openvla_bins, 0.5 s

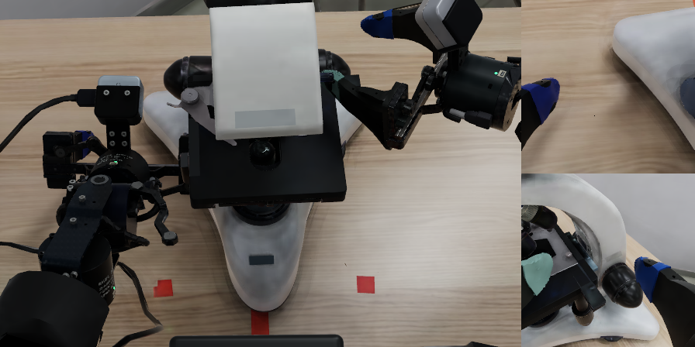R 82 -113 763, -85 -32 41, 49 -74 45, 71. L -136 -36 909, 2 -37 93, 100 3 -1, 100. Camera 818, 0 -52 -85

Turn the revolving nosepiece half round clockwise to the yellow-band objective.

119 124 130 128 128 128 178 128 128 129 127 128 128 255
